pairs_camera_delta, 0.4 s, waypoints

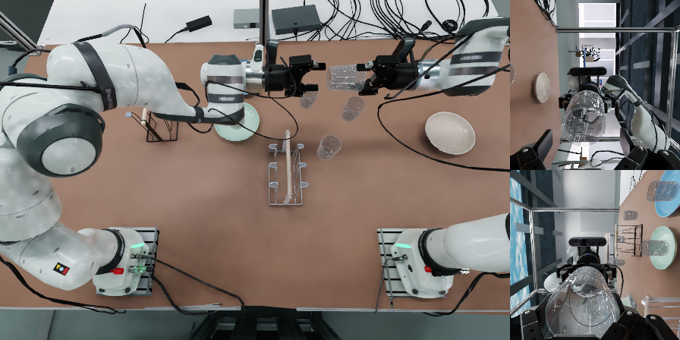R 293 -278 714, -100 1 3, 3 33 94, 80. L 200 -275 708, 100 0 -2, -2 -32 -95, 89. Camera 936, -2 -32 -95

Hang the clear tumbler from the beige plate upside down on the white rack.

R: position x=+0 y=+1 z=+0 rotation rx=-0.1 ry=+0.0 rz=+0.0 grip=-39 | L: position x=+42 y=-4 z=+6 rotation rx=-0.5 ry=+0.1 rz=-0.1
